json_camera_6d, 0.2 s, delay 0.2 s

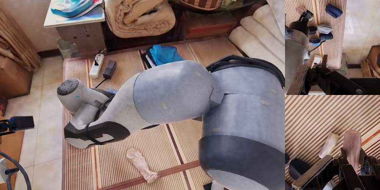R -219 167 739, 1 56 83, -46 74 -50, 27. L -353 90 422, -13 12 98, -96 23 -16, 87. Camera 794, 0 -56 -83
{"right": {"position": [-0.219, 0.167, 0.739], "rotation": [0.889, 0.371, -0.268, -0.458, 0.738, -0.496], "gripper": 0.027}, "left": {"position": [-0.353, 0.090, 0.422], "rotation": [0.243, 0.966, -0.088, -0.961, 0.227, -0.159], "gripper": 0.087}}

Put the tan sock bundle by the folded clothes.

{"right": {"position": [-0.140, 0.152, 0.742], "rotation": [0.922, 0.316, -0.222, -0.386, 0.762, -0.519], "gripper": 0.000}, "left": {"position": [-0.353, 0.090, 0.422], "rotation": [0.243, 0.966, -0.088, -0.961, 0.227, -0.159], "gripper": 0.087}}
